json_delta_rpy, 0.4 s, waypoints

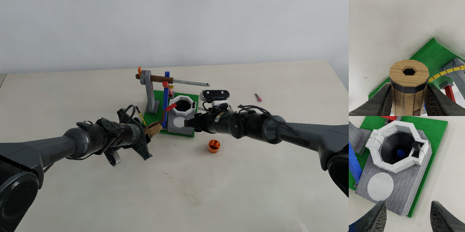R 399 -78 91, 56 33 -76, 18 -94 -28, 48. L 368 100 81, 48 -35 -81, 83 48 29, 35. Camera -2 27 714, 56 -3 -83, -5 -100 0

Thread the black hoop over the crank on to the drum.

{"right": {"position": {"x": 2.1, "y": -57.2, "z": -8.5}, "rotation": {"roll": -8.3, "pitch": 9.3, "yaw": -1.6}, "grip": 0.49}, "left": {"grip": 0.24}}
